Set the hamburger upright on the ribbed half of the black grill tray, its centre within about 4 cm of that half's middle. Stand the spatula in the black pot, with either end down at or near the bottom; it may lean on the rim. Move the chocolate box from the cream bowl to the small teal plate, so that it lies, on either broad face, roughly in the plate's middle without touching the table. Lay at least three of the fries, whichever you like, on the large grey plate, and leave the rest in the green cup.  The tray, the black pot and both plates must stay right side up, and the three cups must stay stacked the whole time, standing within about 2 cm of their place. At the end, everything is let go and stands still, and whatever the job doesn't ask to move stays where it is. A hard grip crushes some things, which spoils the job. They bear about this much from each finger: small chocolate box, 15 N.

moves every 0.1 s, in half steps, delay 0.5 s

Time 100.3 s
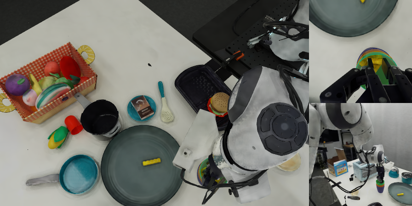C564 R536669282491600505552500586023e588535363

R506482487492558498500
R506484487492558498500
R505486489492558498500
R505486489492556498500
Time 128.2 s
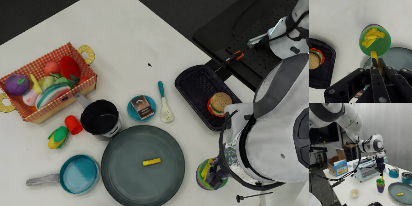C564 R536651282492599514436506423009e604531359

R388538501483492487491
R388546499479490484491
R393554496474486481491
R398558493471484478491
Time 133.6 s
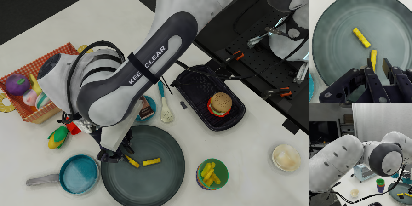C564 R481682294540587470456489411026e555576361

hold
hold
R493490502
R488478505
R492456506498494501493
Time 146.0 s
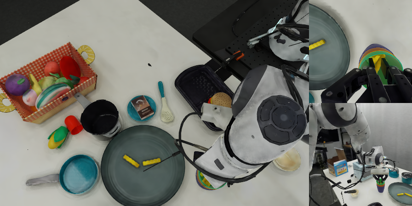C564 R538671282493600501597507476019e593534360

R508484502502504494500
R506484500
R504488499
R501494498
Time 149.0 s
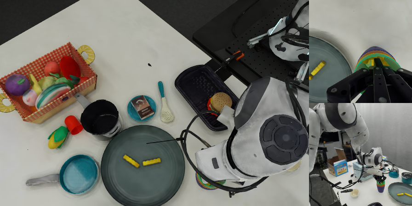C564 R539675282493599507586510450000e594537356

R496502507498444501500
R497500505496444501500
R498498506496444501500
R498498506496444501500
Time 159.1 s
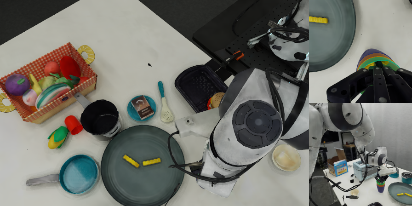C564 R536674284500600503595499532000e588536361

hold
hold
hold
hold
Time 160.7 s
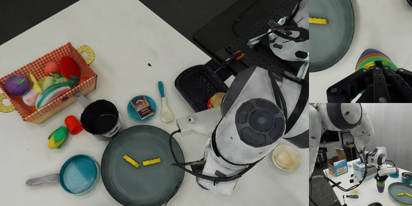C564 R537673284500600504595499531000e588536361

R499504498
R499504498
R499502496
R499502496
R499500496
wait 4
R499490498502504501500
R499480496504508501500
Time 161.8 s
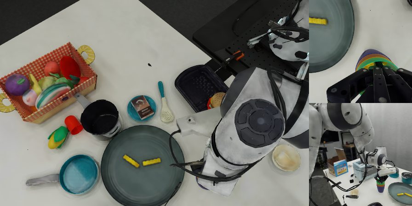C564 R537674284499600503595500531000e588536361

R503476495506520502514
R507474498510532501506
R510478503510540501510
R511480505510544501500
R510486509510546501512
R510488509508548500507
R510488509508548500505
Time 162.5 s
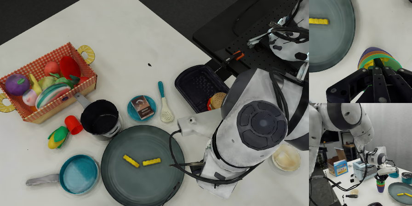C564 R536672282499600504597500523011e589536360

R511490507508548500500
R511492507509548498500
R513494506509548498500
R512496503507536498500
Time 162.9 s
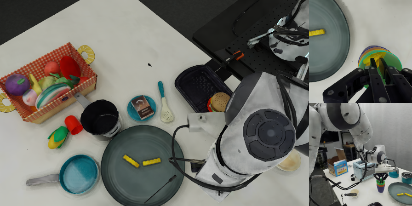C564 R537671282498600508600502500019e590536359

R512498503505522495500
R512498503503512495500
R509498505503506495500
R509498505502504494500
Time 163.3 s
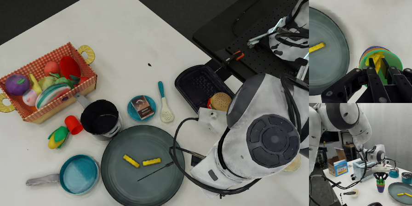C564 R537670283498599511597504477018e591536358

R512498503502504492500
R510498501502502494500
R508498500
R504500499
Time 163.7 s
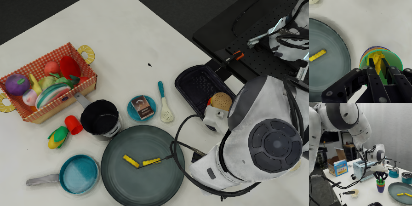C564 R537670282498599512595505469018e592536357

hold
hold
hold
hold
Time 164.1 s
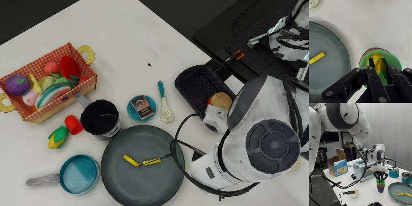C564 R538669283500599513595504468018e592537357

hold
R501506502498500501500
R503512505
R502516507497502503500
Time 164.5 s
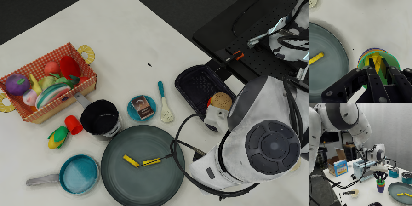C564 R539670283501599513595503468018e592537357

R502520507497502505500
R502522507495502505500
R502518507495502505500
R502516507497502505500
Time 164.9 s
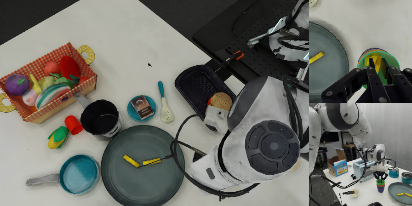C564 R539670283501599513595503468018e591537357

R502516507497502505500
R503512505497502505500
R503510505497502505500
R503506505497502505500
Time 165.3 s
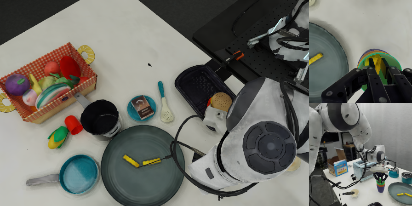C564 R539672283501599513595503468018e591537356

R503504505497502505500
R503502505497502505500
R503502505
R502502507
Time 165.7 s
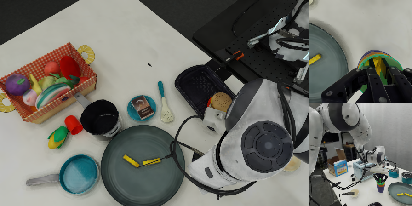C564 R539674284501599512595503468018e591538356

R502498507
R500494506
R498492506
R499492504
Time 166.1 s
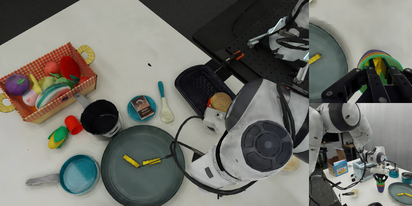C564 R539674283501599511595503468018e591538356

R499494504
hold
hold
hold
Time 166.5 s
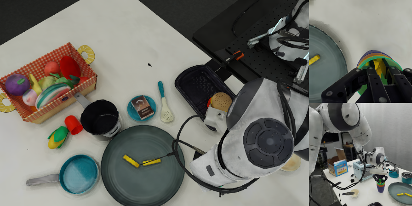C564 R539675284500599510594504467018e591537356

hold
hold
R500502500502500501493
R502502501502500501493
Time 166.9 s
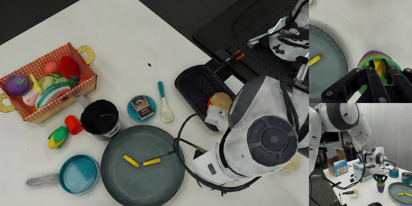C564 R539674284499599510594505467018e591537357

R502502501500500500495
hold
R502502501501500498488
R502502501501500498488
R502502501501500498489
R502502501501500498489
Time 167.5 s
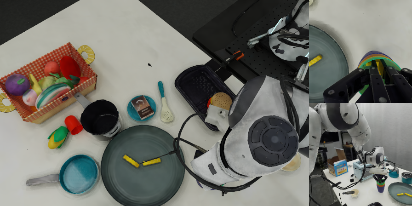C564 R539674284498599511594505467011e592537357

R502502501501500498489
hold
hold
hold
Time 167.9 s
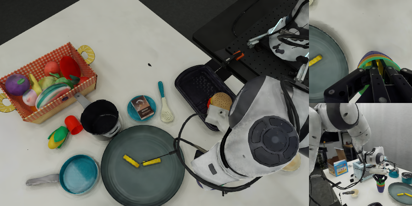C564 R539674285498599511594505467010e592537357

hold
R501492498
R499484496
R500464494
R498446491496500499490
R497420487494500498490
R498402485490500497490
R500394485485498496490
R502394486481498495490
R502414492483498495490
R504436499486498496490
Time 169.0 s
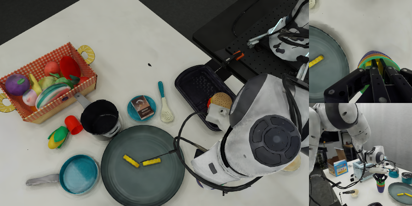C564 R539670285498599511594505467010e593535359

R507462504490498497490
R509480505494498498490
R508490502
R506492500
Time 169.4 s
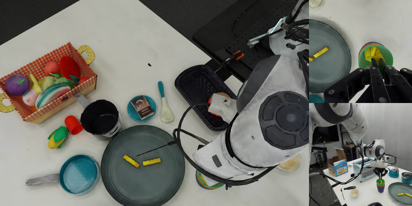C564 R538656282500600504594502466010e597531364

R504492499
R502490499
R502490499
R500492500
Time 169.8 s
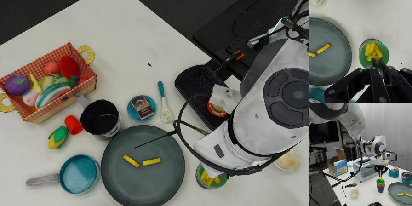C564 R538653282500600502594501466010e598529367

R500496500
hold
hold
R499502498
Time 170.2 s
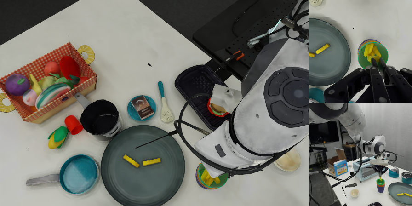C564 R539652282500600501594500467010e599528367

hold
hold
hold
R487502501
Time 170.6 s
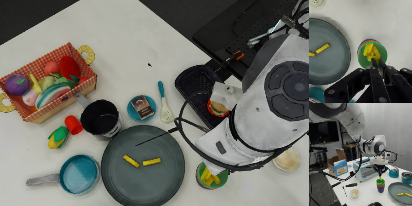C564 R539651283500600501594500467010e599528368

R475504501
R449506505
R426510505498500501490
R409520500495500505490
R400530494492500508490
R402544488487500511490
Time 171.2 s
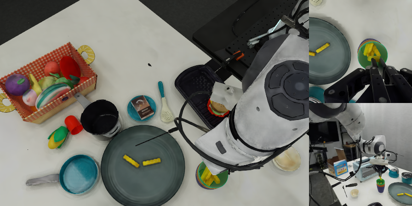C564 R538651283500600500594500467010e599528368

R405552483484500514490
R411560478478500519490
R417566478475500522490
R422570481473498524490
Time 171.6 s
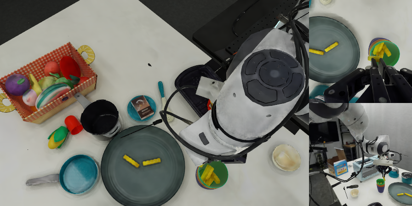C564 R528652285498600497594501467010e596529368

R426572484473498524490
R428570485472498526490
R428568483472498526490
R453552483481498518490
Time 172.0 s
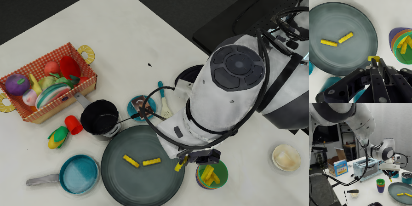C564 R514658283488598486594507466010e590533366

R460554485487498511490
R467552483490498508490
R466550480490498508490
R472540480492498506490
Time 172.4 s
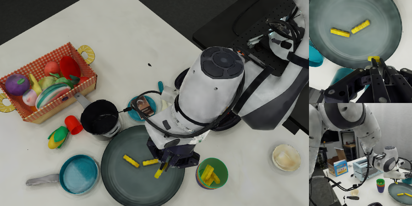C564 R503667282474592471592515464010e583538363

R474542481495498503490
R479540480
R481538478
R483536479
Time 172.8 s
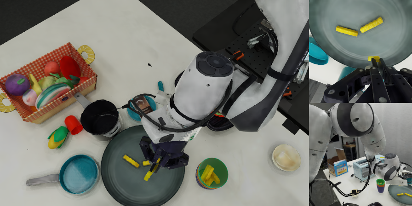C564 R498673283468588465591518463010e577543362

R482534481
R486528482
R488528482
R491530481
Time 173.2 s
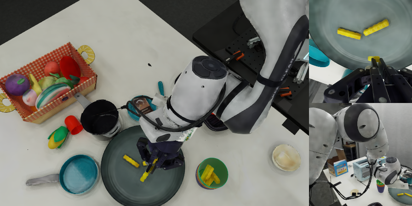C564 R496677283467587463591518462010e573547361

R491530481
R491526481
R493522481
R492518483
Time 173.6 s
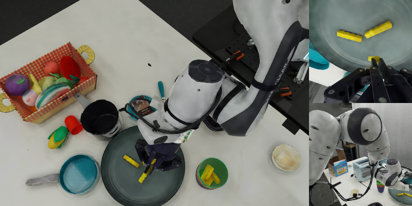C564 R495679283467587463591518462010e572549361

R492516483
R493514486
R497512489
R498508493
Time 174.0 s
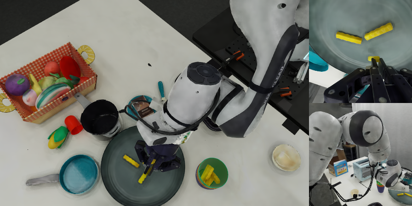C564 R495681283467587463591518462010e571550360

hold
hold
R504496501
R503498503
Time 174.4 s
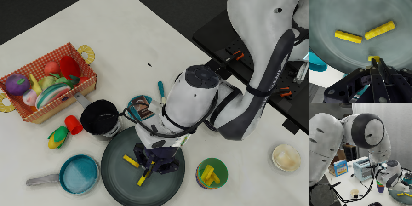C564 R494683281467587463591518463010e570552359

R503498503
R503498503
R503498503
R503498505
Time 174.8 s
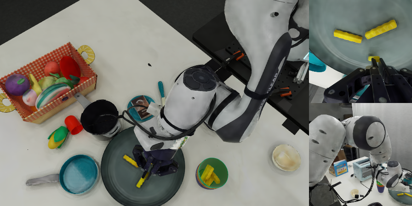C564 R493683280467587462591518463009e569553359

R503498505
R503498505
R503498505500502500516
R503498505500502500516
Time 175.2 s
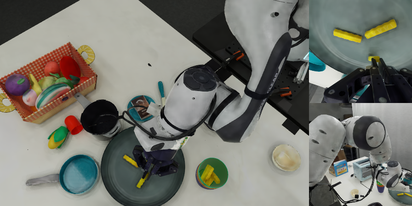C564 R494683280467587462591519464009e569553359

R503498505500502500516
R503498505500502500508
R503498503
R503498503
R504496501
R502496501
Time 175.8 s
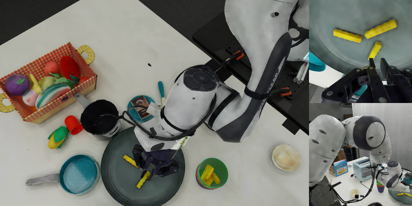C564 R493683280467587462591518464026e569553359

hold
hold
hold
R503488503
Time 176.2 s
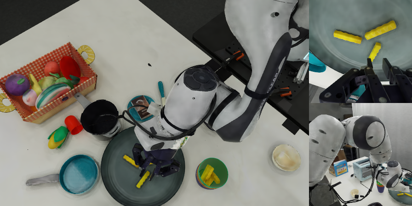C564 R494684280467587463591518463025e569553359

R507476506
R511458522499508498508
R517446536498516493508
R518454550497528489506
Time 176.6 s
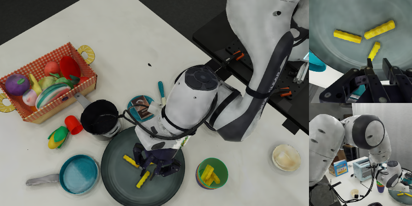C564 R494683281467587463591518463025e570551359

R517470560496538482500
R516486562495546480500
R517496560493548479500
R518500557493550479500
R516502556494550478500
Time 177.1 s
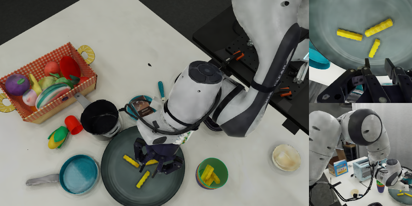C564 R495677284466587463589517457033e573548361

R515502554494550478500
R515500554491550479500
R515500552491550479500
R515500554491550479500
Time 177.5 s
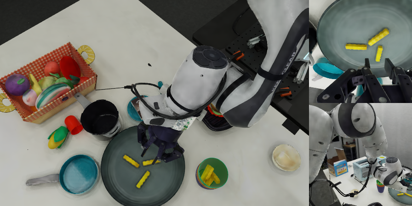C564 R496675293466589469577508437033e577542363

R515500552491550479500
R516500550491550479500
R516500550491550479500
R516500550492550477500
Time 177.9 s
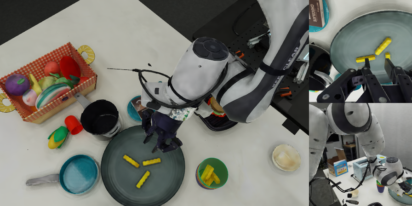C564 R497676302467591474559498419033e581540363

R516500548492550477500
R516500548491550479500
R517500546491550479500
R517502546491550479500
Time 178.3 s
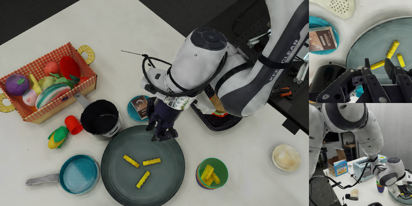C564 R498676311469593479536491407033e583537364

R517502546491548479500
R515500543489548478500
R515500543489548480500
R515500543489550480500
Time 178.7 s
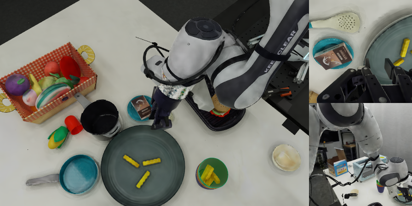C564 R499676320473595483509485402033e586535365

R515500543489550480500
R514500541489550478500
R514500541489548478500
R512500539489548480500
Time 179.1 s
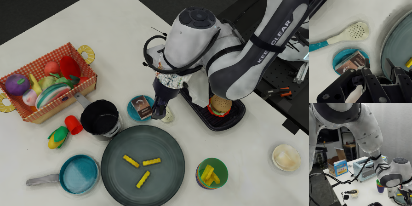C564 R500676329478597486482482403033e587534367

R512498539489548480500
R512500539489550480500
R512498539489550480500
R510498538489550480500
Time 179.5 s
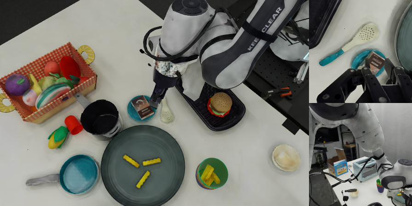C564 R502676337484598487456481412033e588532369

R509498538489548480500
R508498539488548482500
R506498539488550482500
R506498541486550482500
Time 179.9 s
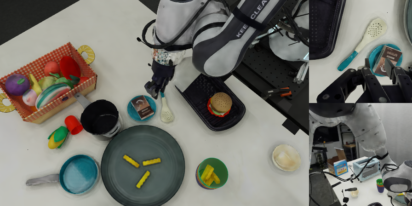C564 R503677346489599487434483427033e588531371

R506498539486548482500
R503496534488544484500
R500496525489536487500
R500496516489530489500
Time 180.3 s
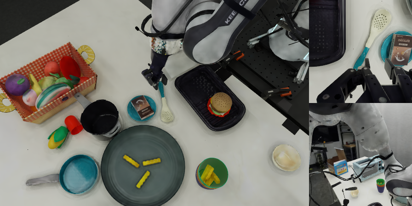C564 R505677354495599486416488447033e588530373

R499496510490524491500
R498496508489522493500
R496496507491520494500
R495496503491516494500
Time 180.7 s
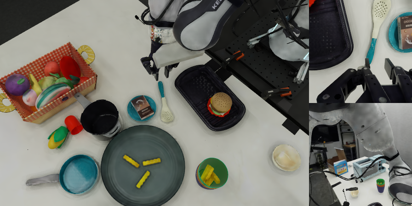C564 R506677361499599483405494468033e588530375

R495496503491516494500
R493496502491516495500
R492496500492512498500
R491496495492506498500
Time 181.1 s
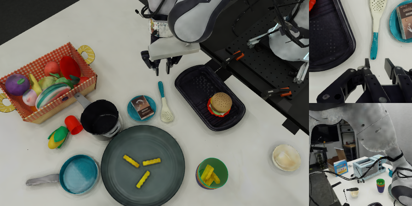C564 R507677365501598482402497480033e587530377

R492496490494504498500
R493496488494502500500
R491496487494502500500
R491496487494500500500
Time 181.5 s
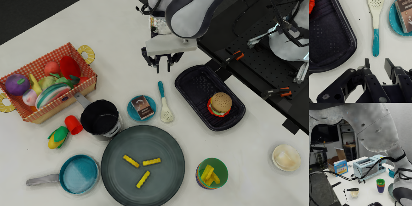C564 R508677367502598480401500487033e587530377

R490496489
R490496491
R491498494
R493500496
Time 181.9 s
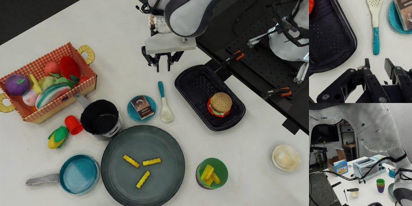C564 R508677367502598480401500489033e587530377

R496502499
hold
hold
hold
